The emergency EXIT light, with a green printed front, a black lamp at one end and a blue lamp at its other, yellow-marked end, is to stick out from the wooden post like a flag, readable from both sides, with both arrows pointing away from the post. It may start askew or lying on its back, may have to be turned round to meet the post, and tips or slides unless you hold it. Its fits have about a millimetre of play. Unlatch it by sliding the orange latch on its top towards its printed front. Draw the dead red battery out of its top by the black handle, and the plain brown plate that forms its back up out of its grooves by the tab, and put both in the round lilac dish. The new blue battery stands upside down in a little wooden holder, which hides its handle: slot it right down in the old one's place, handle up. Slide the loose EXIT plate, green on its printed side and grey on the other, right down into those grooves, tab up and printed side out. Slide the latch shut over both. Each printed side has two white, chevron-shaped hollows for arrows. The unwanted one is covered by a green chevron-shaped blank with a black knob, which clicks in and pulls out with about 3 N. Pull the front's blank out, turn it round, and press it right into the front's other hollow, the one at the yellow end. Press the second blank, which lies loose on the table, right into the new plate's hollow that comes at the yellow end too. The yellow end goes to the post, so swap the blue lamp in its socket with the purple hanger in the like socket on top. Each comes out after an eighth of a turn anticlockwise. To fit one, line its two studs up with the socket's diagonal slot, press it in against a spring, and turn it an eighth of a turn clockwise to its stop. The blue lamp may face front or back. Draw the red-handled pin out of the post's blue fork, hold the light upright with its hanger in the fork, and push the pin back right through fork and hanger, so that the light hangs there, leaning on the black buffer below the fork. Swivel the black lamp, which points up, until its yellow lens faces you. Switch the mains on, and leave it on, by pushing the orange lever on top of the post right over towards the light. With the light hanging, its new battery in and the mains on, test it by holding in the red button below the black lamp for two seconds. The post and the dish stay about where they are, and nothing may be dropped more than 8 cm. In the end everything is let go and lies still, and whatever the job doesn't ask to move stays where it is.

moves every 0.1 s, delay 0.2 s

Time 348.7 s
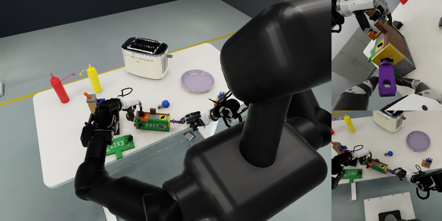C549 R521688394402517492506571571023e599605394 L474690402548587491522498598046e451640305

R501498506
R502498505
R502499503
hold
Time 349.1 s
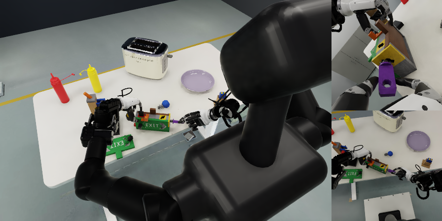C549 R520688395402517492506570572023e596602393 L474690402548587491522498598046e451640305

hold
R501501499502500498490
R502502498505500497490
R501501498504500498490
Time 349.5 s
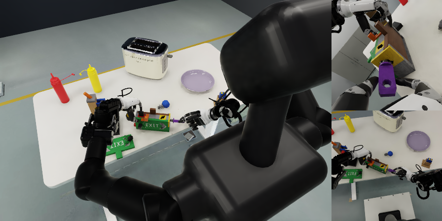C549 R521688395402517493507569572023e594600393 L474690402548587491522498598046e451640305

R501501499
R498500501
R496500501
R493500502
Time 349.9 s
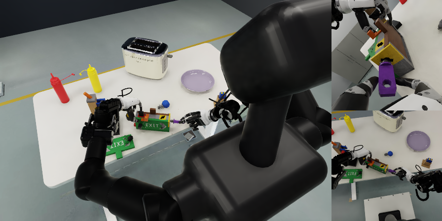C549 R521688394402520493508566574023e592600393 L474690402548587491522498598046e451640305

R493500502e487496497
R494499501e487495497
R493499500
R492499500
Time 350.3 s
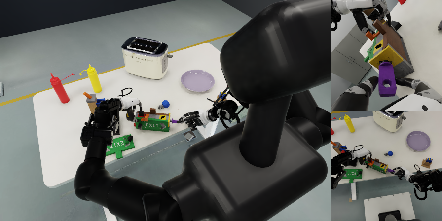C549 R519688395402520494509566574023e589600392 L474690402548587491521498598046e451640305

R493499500
R496499500
R498498500
R498498500
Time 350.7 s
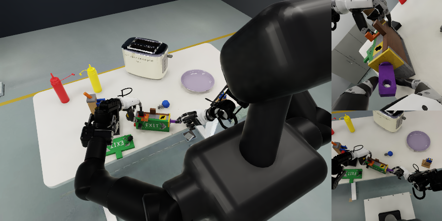C549 R517688395402520494509566575023e588599392 L474690402548587491521498598046e451640305

R498499500
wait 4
R499499500492500501490
R499499500485500502490
R500499500482500502490
R500499500481500503490
R500499501481500503490
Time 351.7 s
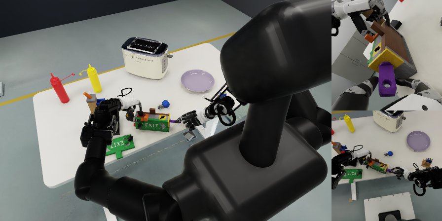C549 R517688395402517491508579561023e590599392 L473690402548587491521498598046e451640305

R500499501480500502490
R500499501480500502490
R500500501481500503490
R500500501480501503490
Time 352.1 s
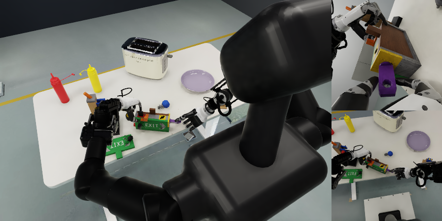C549 R517688395402511486505593536023e594601393 L473690402548587491521498598046e451640305

R500500501480501503490
R500500501482500502490
R500500501483500502490
R500500501490501501490
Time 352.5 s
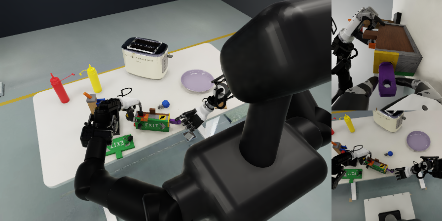C549 R517688395401503484502600508023e595606394 L473690402548587491521498598046e451640305

hold
hold
hold
R499500501500500500527
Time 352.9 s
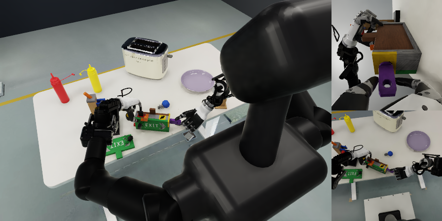C549 R517688396401501484501600499023e595609394 L473690402548587491521498598046e451640305

R499500501500500500527
R500500500500500501514
R503502500500500500505 L498500500
R502502500 L498500500
R502502499 L498500500
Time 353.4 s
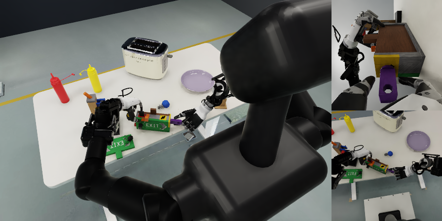C549 R516687396401500484500600499036e595609394 L474690402548587491522498598046e451641305

R501502499 L498500500
R501501500
hold
R511500503
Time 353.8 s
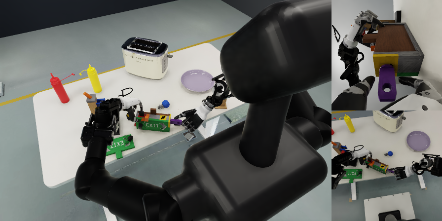C549 R516687396401500484500600499037e596609394 L474690402548587491522498598046e451641305

R522500505
R526496502
R524491498
R520487497
R518485496
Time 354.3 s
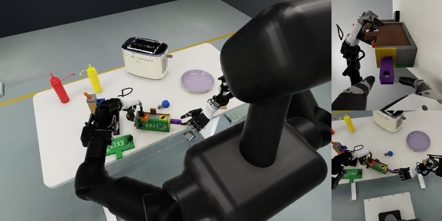C549 R526686396401501484501600499037e602607394 L474690402548587491522498598046e451640305

R510490497 L500493500
R503496500e498493499 L500486500
Re494495500 L505487501501492500490
L510493502501485500490
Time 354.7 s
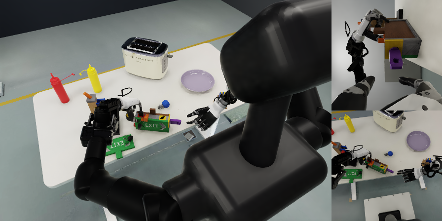C549 R531683395401500485500600499037e606603393 L473688402548587491521499598046e451642304

R499499500 L517500498500481499490
R499499500 L520501498501477499490
L523500498501478498490e521529498
L523500499501479498490e525526504
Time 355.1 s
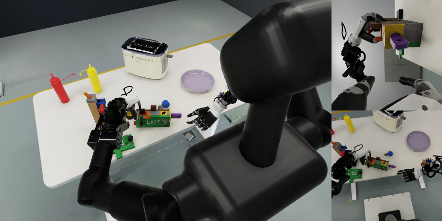C549 R531683395401500485501600499037e605602393 L475686403546588506490498599046e455649302

L518501500501485500490
L517503500501490498490
L509507501501495498490
Re494496500 L506511501
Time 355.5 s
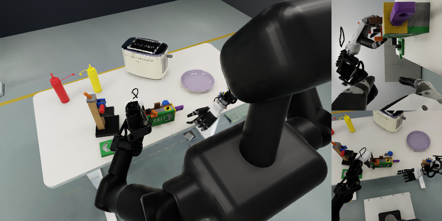C549 R531683395401500484500600499037e605602393 L480687403544588517467498594046e463658302

Re494496500 L503508500
L503504499
L503501500
L503501500
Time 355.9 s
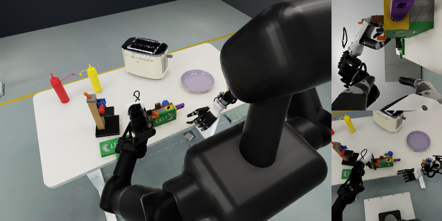C549 R530683395401500484500600499037e604601393 L481690404545587519464497593046e465660302

L503501500
L503501500
L502501500
L502501500
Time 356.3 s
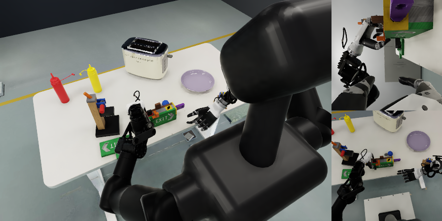C549 R531683395401500484500600499037e604601393 L482690404545587519464497593046e466660302

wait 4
L501501499499500500532
L501500499499500500532
L500500499500500500520
L497499501501499501506
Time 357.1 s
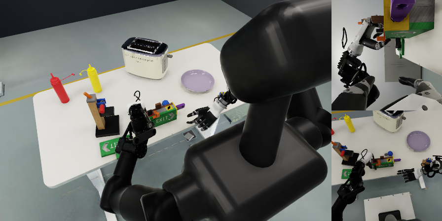C549 R531683395401500484500600499037e604601393 L483690403546587518465499594062e466660302

L498499500
hold
hold
hold
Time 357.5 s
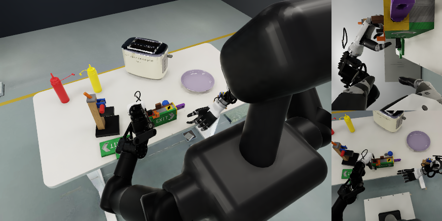C549 R531683395401500484500600499037e604601393 L482690403545587519465498594065e466660302

hold
L495489498
L490479495
L488477494502503502500
L491482493504506504500
L489484486507512508500
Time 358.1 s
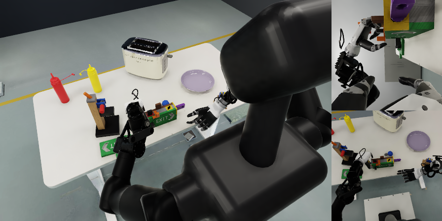C549 R531683395401500484500600499037e604601393 L480684401544588519466497594065e463659299

L488485480509516512500
L485490469508517515500
L486494462507517516500
L485505462503511514500
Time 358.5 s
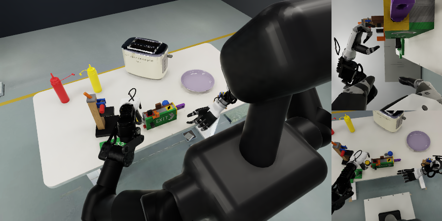C549 R531683395401500484500600499037e604601393 L475677394534591522489481598065e454653288

L487513465499506511500
L488520473494500508500
L488525480491496506500
L487529492487491502500
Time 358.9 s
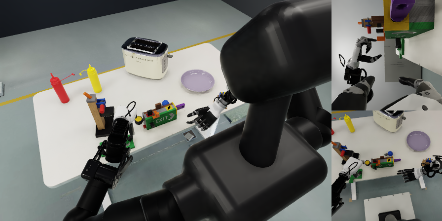C549 R531683395401500484500600499037e604601393 L469679382522596520502479598065e448646275

L486532502483486500500
L489524511485487499500
L493517515489490498500
L496508510495495499500e502500520
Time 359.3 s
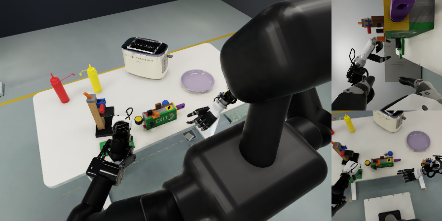C549 R531683395401500484500600499037e604601393 L463692378517599502488500599065e449649279

L499501504e497495506
L498499501
hold
hold
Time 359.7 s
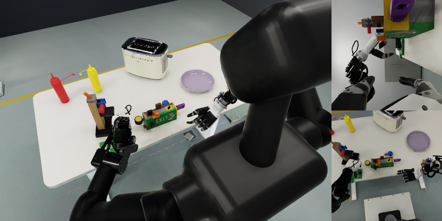C549 R531683395401500484500600499037e604601393 L461695380519598496481507598065e451650286

hold
L500499500500500500466
L500500500500500500466
L500500500500500500488
hold
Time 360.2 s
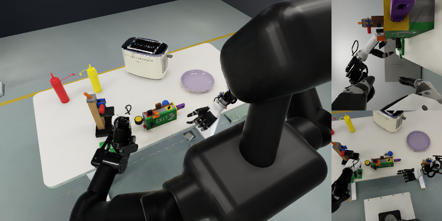C549 R531683395401500484500600499037e604601393 L461695380519598496481507598035e451650286

hold
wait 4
L501508500
L502516499
L504518497
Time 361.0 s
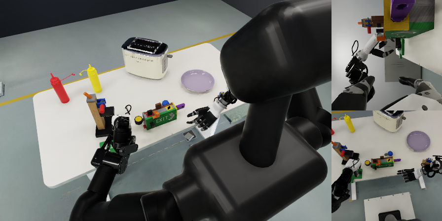C549 R531683395401500484500600499037e604601393 L461696381518598497481507598035e451650286

L504515498
L503509499
L502504499
L501502499
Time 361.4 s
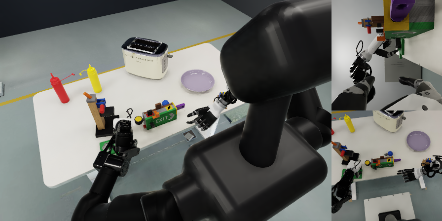C549 R531683395401500484500600499037e604601393 L462701380518598497481507598035e452652285

L501501499
L501501499
L501501499
hold
L501501500499500500466
L501501500500500500466
L500500501500500500491
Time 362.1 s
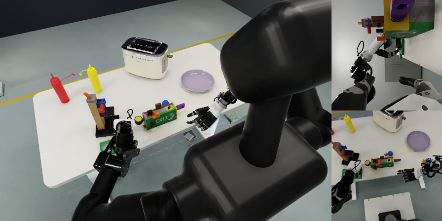C549 R531683395401500484500600499037e604601393 L462702380518598496481508598014e452652285

L500500500500500500491
L500500500500500500491
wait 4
L500493500501499498491
L500485500501499497491
L496489499504497490491
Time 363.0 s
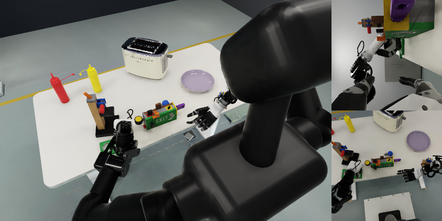C549 R531683395401500484500600499037e604601393 L463701380520598497481507598015e452652284

L496495499507495484491
L493500496508493480491
L494500496509493476491e500500475
L492501495509493476491e501500476
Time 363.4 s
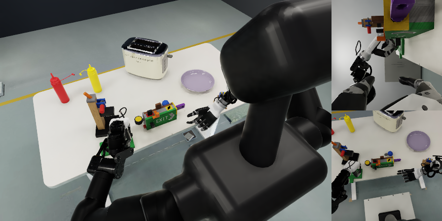C549 R531683395401500484500600499037e604601393 L463697381537593505478503597015e451652280

L492501495509493478491
L494502496507494482491
L494502496505495485491
L497501498503497491491
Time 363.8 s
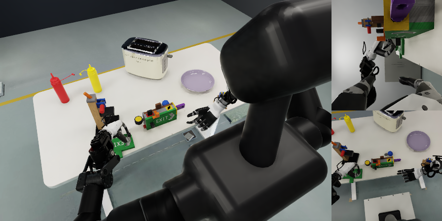C549 R531683395401500484500600499037e604601393 L463695381564574522470498595015e452653272

L498502499
hold
hold
hold
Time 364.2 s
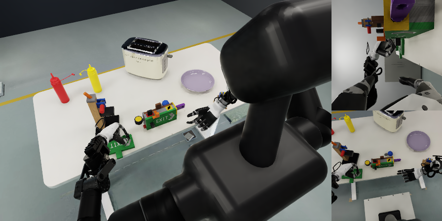C549 R531683395401500484500600499037e604601393 L462695380571566527466498594015e454654270

L504498502503500494491
L507495503505500489491
L508493504507500485491
L510490505509500482491
L510491505509499482491
L510492505508499482491
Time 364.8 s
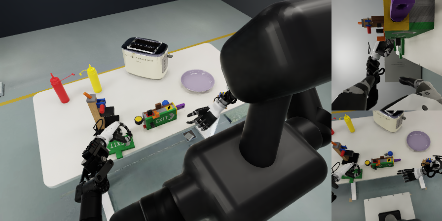C549 R531683395401500484500600499037e604601393 L467690383583545532466495594015e456657270

L509493505507500484491
L507495504506500487491
L504498502503500493491
hold
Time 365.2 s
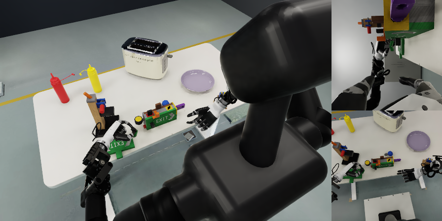C549 R531683395401500484500600499037e604601393 L471685385590524536464493593015e459660271

hold
hold
L496504498497500506491
L492508496493501513491
L488510494489502519491
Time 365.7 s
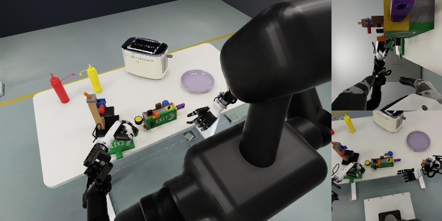C549 R531683395401500484500600499037e604601393 L471686385590523537464493593015e459660271

L486511493488502523491
L487510494489502522491
L489509495490502519491
L493509497494502512491
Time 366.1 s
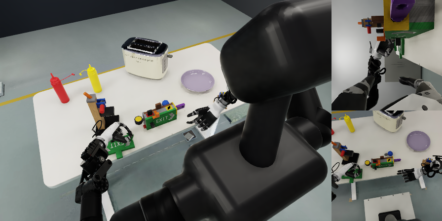C549 R531683395401500484500600499038e604601393 L465693381579554528467499594015e455656271

L496510499497502507491
L497508499498501503491
hold
hold
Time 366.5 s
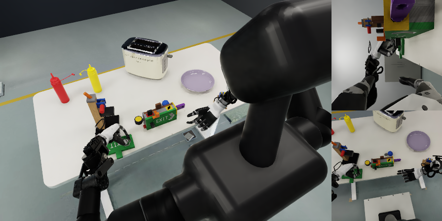C549 R531683395401500484500600499038e604601393 L463697380573564523469501595015e453653272

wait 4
L500502500
L500505500501500501491
L500506500
L501508499
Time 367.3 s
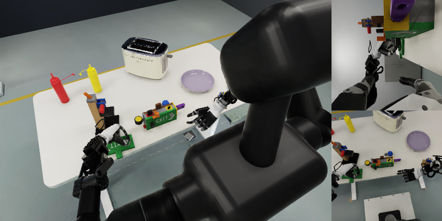C549 R531683395401500484500600499038e604601393 L462698380572565523469501595015e453653272

L501507499
L501505498
L501502499
L501502499
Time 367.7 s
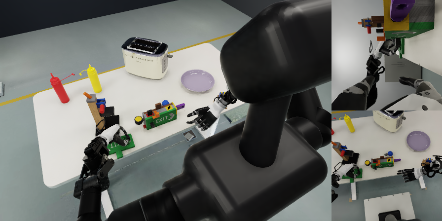C549 R531683395401500484500600499038e604601393 L462699381572565523469500595015e454654272

L501502499
L501502499
L500502499
hold
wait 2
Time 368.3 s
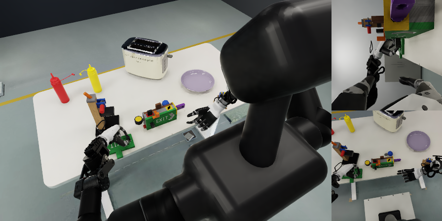C549 R531683395401500484500600499038e604601393 L462700380572565523469500595015e454654272

hold
L501503499
L501506499
L501508498
L501507497
L500507497
L500506497
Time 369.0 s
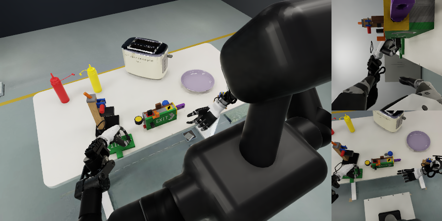C549 R531683395401500484500600499038e604601393 L463700381572565524469498595015e454654272

L500506497
L500506497
L500506497
L500506497
L500506497
L500506497
L500506497
L500506497
L500506497
L500506497
R502491493503491500500 L500504498498499500525
R505482486507482500500 L500502498498499500525
R505475487510478503500 L500502498498500500513
R504474488511477504500 L500500500499500500505
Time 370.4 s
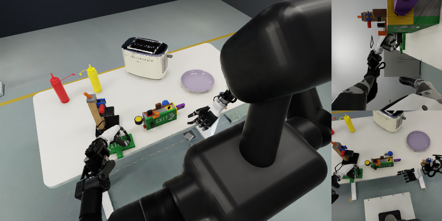C549 R531680393403501475500600502038e603599393 L463701381572565524469499595021e454655272

R502473491513478506500 L494495498
R499472493513477508500e489481494 L489489497
R495472497513478509500e487484494 L483483496501499499500
R494474499515479510500 L482480497502498498500
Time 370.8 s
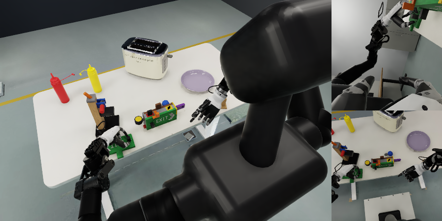C549 R533670388417501444490598518038e602593391 L462700379572565523469502595028e454654271

R491474500515480512500 L478474494502493494500
R489474501515480513500 L477468491503489489500
R486475503515481514500 L471462487504485485500
R485475504515482515500 L468457484504483483500
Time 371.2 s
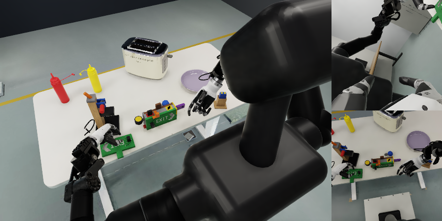C549 R530658388442506419464587532038e599588389 L453689377576557531460502592028e452650267

R484477504515483515500 L465454484505483483500
R482479504515483515500 L466454484505483482500
R481481504515484516500 L467457484504483483500
R480482505516485517500e497511504 L469459485504484484500
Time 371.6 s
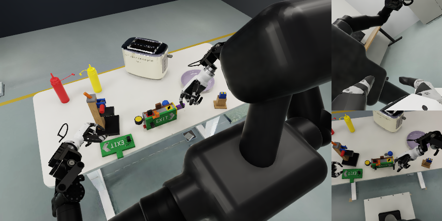C549 R524649391463516408437568537038e598589390 L440669372578531554440511580028e452647259

R480484505516485516500 L475466488503487487500
R479484504516485516500 L481474491502490491500
R478488503517485516500 L490486495501494496500
R478490503517486516500 L497495499
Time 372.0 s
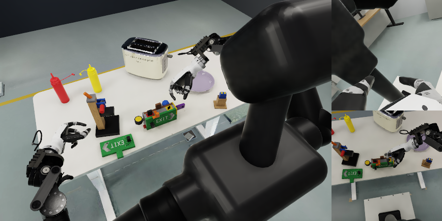C549 R517643393478531408418545535038e596592391 L430656368571515568430520569028e452644255

R479494503518486515500 Le496489495
R479496503518486514500 L500498500e495487495
R480499503519486513500
R480502503520486513500
